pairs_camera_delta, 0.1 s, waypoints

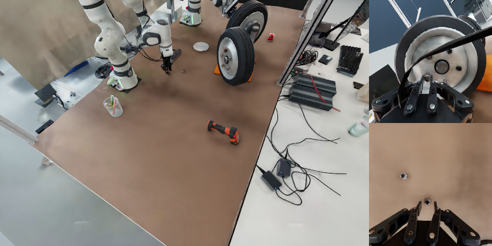R -121 -397 1267, 2 56 83, -48 73 -48, 40. L 484 -813 1334, 43 74 -51, -73 62 29, 20. Camera 863, -2 -56 -83

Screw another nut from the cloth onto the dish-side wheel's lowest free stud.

R: position x=+1 y=+6 z=+13 rotation rx=+0.6 ry=+0.4 rz=+1.1 grip=+1 | L: rotation rx=-0.4 ry=-0.6 rz=+0.6 grip=-19
